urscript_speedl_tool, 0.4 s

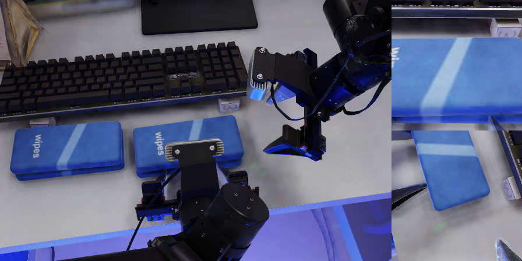R 114 509 346, -54 84 4, 14 4 99, 86. L -5 591 306, -12 47 87, 99 0 14, 79. Camera 611, 0 84 55, 100 0 0

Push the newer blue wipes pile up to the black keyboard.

speedl(in_tool([-0.018, 0.007, -0.030, -0.05, 0.01, 0.05]), a=5) # right
rq_move(0) # right
speedl(in_tool([0.018, 0.000, 0.036, 0.00, 0.00, 0.00]), a=5) # left
rq_move(19) # left
